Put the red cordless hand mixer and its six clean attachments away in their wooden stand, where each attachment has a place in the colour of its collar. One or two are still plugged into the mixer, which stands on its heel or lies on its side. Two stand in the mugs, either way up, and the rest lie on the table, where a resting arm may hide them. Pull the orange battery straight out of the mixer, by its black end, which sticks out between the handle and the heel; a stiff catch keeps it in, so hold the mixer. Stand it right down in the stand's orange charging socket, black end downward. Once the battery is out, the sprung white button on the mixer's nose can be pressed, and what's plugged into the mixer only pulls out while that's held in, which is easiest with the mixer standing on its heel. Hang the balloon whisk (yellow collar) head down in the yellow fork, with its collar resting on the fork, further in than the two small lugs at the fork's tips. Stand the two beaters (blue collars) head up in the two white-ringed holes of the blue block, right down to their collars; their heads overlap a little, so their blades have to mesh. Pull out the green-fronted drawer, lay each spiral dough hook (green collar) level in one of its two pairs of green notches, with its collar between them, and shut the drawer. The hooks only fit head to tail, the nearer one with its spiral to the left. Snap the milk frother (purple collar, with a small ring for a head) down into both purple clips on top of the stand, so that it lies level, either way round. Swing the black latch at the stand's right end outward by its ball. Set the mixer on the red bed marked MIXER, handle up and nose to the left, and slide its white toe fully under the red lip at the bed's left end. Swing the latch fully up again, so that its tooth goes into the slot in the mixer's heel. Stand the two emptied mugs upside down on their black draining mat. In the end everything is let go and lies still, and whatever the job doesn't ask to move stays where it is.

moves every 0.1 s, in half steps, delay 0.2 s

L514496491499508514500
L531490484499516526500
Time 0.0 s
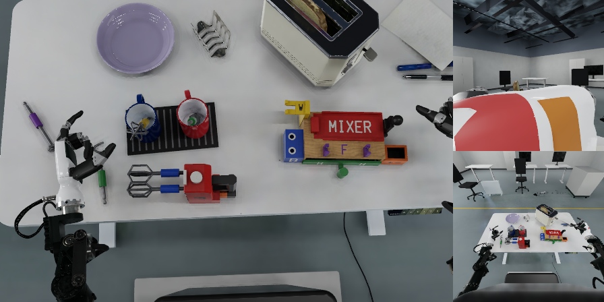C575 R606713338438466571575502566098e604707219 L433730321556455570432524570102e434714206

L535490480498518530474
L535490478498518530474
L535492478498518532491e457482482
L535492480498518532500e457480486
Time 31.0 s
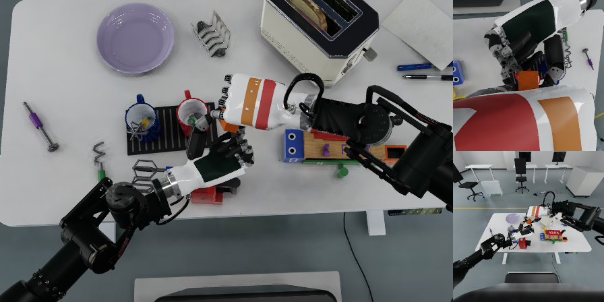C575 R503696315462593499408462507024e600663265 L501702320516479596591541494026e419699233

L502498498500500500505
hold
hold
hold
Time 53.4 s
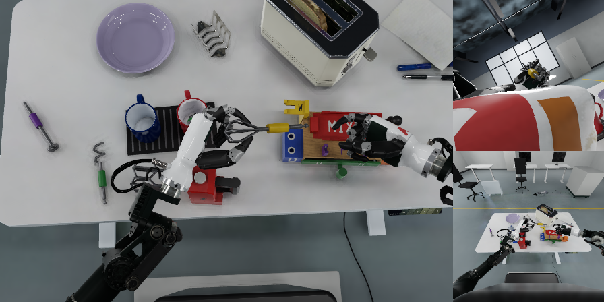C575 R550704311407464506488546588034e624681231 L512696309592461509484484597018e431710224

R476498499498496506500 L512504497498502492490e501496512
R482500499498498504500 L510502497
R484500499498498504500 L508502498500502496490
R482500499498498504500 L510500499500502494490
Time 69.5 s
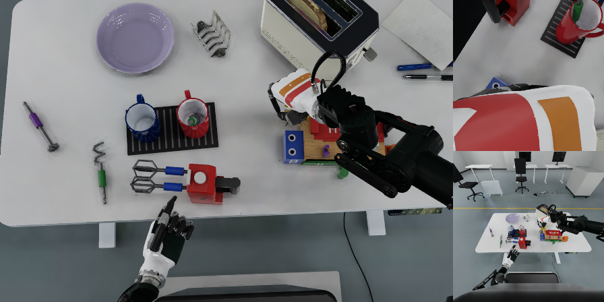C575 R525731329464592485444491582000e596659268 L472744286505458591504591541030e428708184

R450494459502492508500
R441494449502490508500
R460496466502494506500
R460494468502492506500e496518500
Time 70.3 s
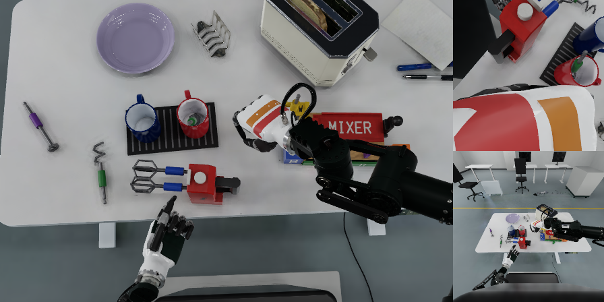C575 R509729315457589484437484576000e595663268 L472744286505458591504591541030e428708184

R450492459502490508500
R444494453502490508500
R460496468502494506500
R467496472500494504500
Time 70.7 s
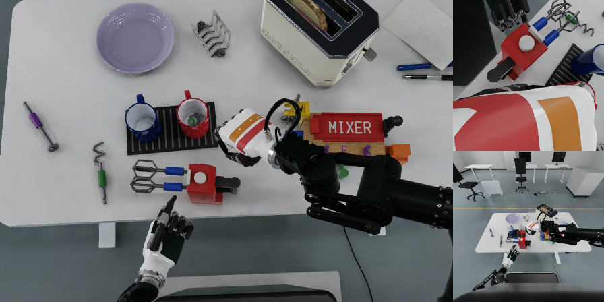C575 R500728307454587482434480572000e592665269 L472744286505458591504591541030e428708184

R469496472500494504500
R469496474502494504500
R475496481502496504500 Le492498508
R481498483 Le492498508
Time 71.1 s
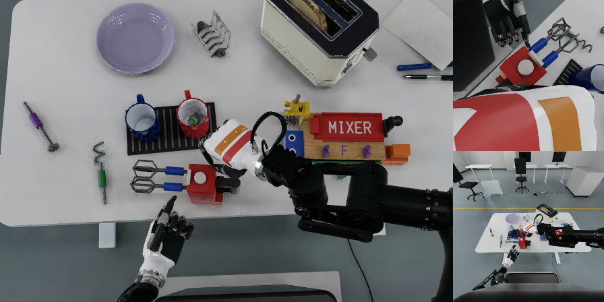C575 R492727301451585481432477569000e589667269 L472744286505458591504591541030e427708185

R485498485500496502500 L504498502
R485498487
R487500487500498502500
R487498487
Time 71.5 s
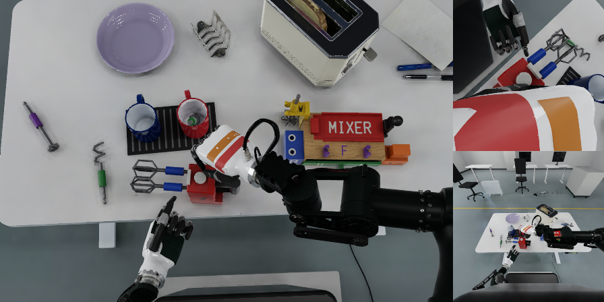C575 R489727299450584480431475568000e587668269 L472744286505459591504591541030e427707185

R489500487500498502500
R490498491
R494500494e496490504
R496500496e496490504
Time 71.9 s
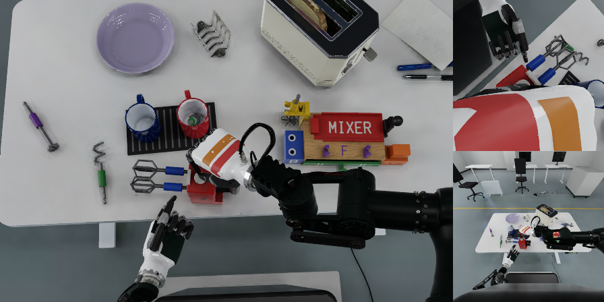C575 R487726297450584480431474567000e586669270 L472744286505459591504591541030e427708185

R498498498
R498498498
R498498498
hold
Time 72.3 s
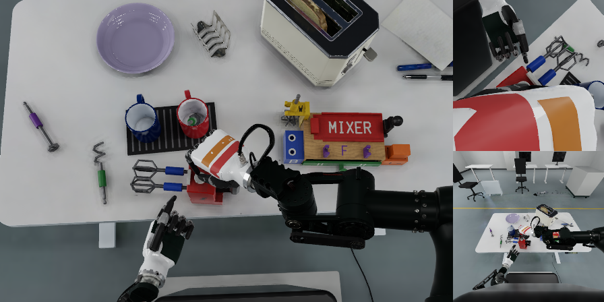C575 R487726297449584480430474567000e585668270 L472744286505459591504591541030e427708186

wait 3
R498512500 L501494514
R498522502 L503488526
R500526502 L502482530
R500516502 L501488518
R502512502 L499492514
R502512502 L499492516
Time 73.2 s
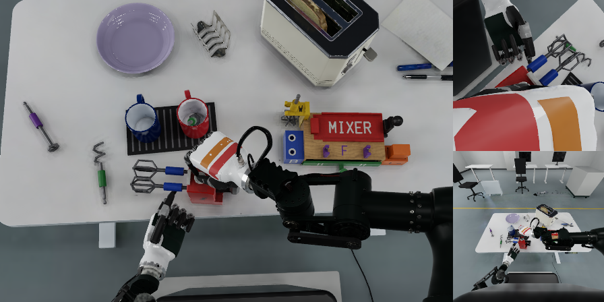C575 R486730297450584479430474567000e585669270 L473743290505459591504591541030e427708188

R502514502 L499490516
R500512500 L501490516
R502508500 L501494510
R502510502 L500496504
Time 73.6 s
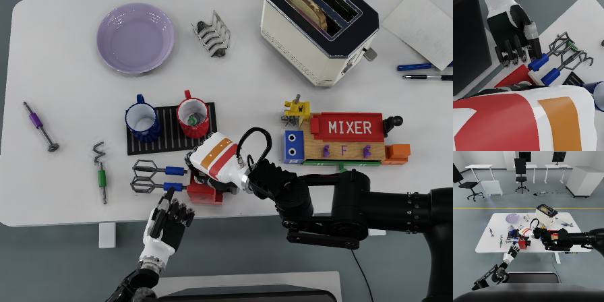C575 R486732297449584479430474567000e584670270 L473741293506459591504591541030e427709190

R502516502
R502516500
R502510500 L500498500500500498477
R504510500 L500498500500500498477
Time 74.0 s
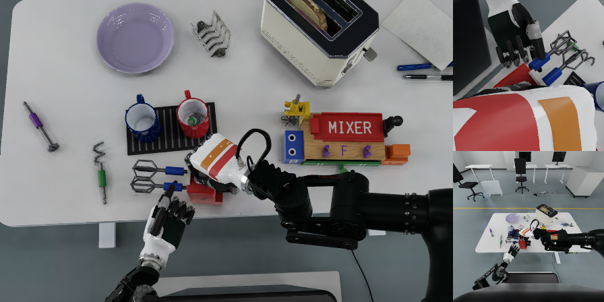C575 R486733297449584480430474567000e584671269 L473741293505459591504591541030e427709191

R506510500 L500500500500500500495
R506510500 L500500500500500500495
R506510500 L500500500500500500495
R506510500
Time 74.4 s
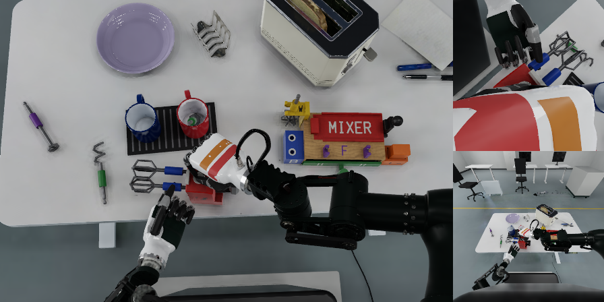C575 R485733297449583480430473566000e584672269 L473741294505459591504591541014e427709191

R506510500
R506510500
R506510500
R506510500
R506510500
R506510500
R506510500
R508510500
R508510500
R506510500
R506510500
R508510500
R508510500 L490500499
R506510500 L482500501
R508510500 L472500503
R508510500 L472500503
R508510500 L474500501
R508510500 L486500501
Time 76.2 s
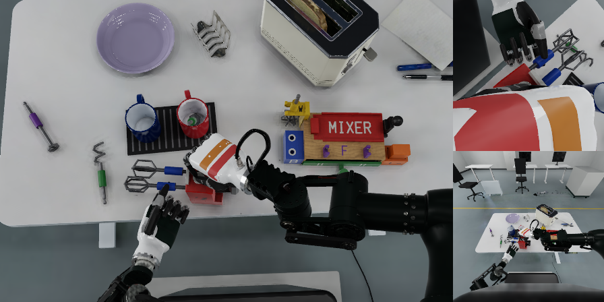C575 R485733297449583480430473566000e584672269 L468741294505459591504591541014e424708190

R508510500 L488500501
R508510500 L486500501
R508510500 L484500501
R508510500 L484502499
